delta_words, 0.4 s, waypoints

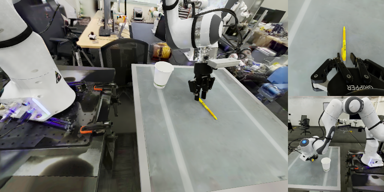R 311 371 371, 17 87 -46, -93 -2 -37, 41. Camera 390, 8 72 69, 99 -11 0

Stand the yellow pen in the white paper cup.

R right 3 down 3 near 3 cw 2 tipright 1 open 1
